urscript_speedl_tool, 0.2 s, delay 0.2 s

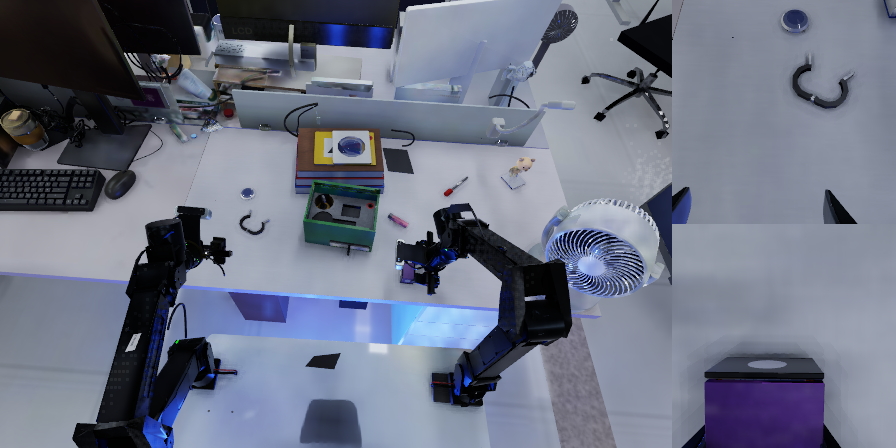R 231 902 403, -34 94 4, 12 0 99, 47. L -291 774 416, 4 72 70, 100 1 -7, 63. Camera 932, 2 85 52, 100 -2 0

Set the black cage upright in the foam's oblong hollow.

speedl(in_tool([0.089, 0.053, -0.160, -0.06, -0.09, 0.42]), a=5) # right
rq_move(151) # right
speedl(in_tool([0.000, 0.000, 0.000, 0.00, 0.00, 0.00]), a=5) # left
rq_move(72) # left
